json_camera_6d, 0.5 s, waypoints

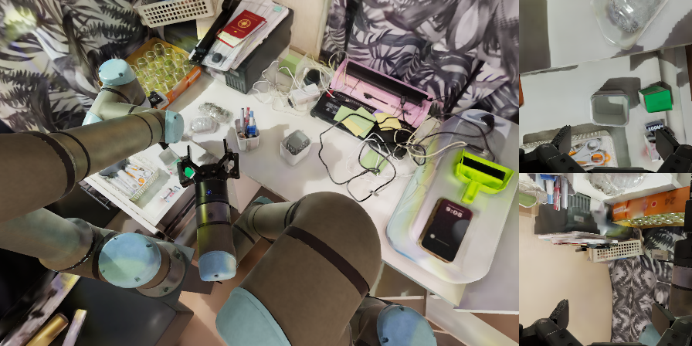R -132 -73 708, -16 -89 43, -99 16 -3, 87. L -347 -112 957, 1 42 91, 71 64 -30, 88. Camera 881, 0 -42 -91
{"right": {"position": [-0.132, -0.073, 0.708], "rotation": [0.043, 0.429, 0.902, -0.986, 0.162, -0.031], "gripper": 0.087}, "left": {"position": [-0.347, -0.112, 0.957], "rotation": [0.702, -0.649, 0.294, 0.712, 0.635, -0.298], "gripper": 0.088}}

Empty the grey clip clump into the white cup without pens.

{"done": true}
